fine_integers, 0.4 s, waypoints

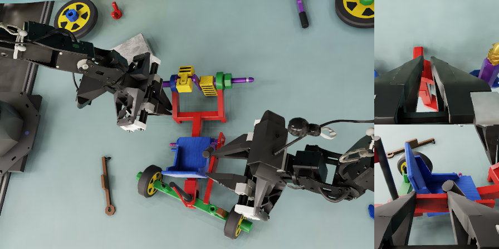R -89 -73 112, 13 95 -29, 99 -15 -5, 29. L 46 56 42, -7 -40 -92, 100 -6 -5, 6. Camera -244 -205 707, 34 29 -89, 10 -96 -27
-8863,-7253,11230,-15681,-12875,-11069,2903,4553,5597,4228,20748,19646,-4836,618

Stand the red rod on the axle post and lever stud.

-9285,-7373,10713,-15515,-12899,-11097,1730,4520,5644,4220,20804,19631,-4850,548
